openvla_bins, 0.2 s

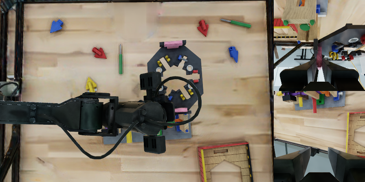R 169 250 579, -38 0 92, 92 -2 38, 33. L 91 50 647, 77 -1 63, -6 -100 6, 10. Camera 870, -3 -5 -100

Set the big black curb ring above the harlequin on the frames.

128 128 128 128 128 128 107 130 145 118 127 127 126 0
